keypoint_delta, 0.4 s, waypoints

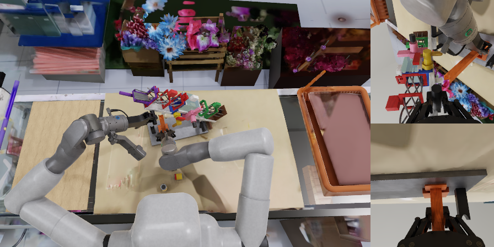R -104 1068 427, -19 72 67, -96 0 -27, 19. L -126 844 390, 62 66 43, -67 73 -16, 16. Camera 1125, -1 92 40, 100 1 0

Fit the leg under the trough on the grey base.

R497501510482500495518500505 L500500500511488503489512497
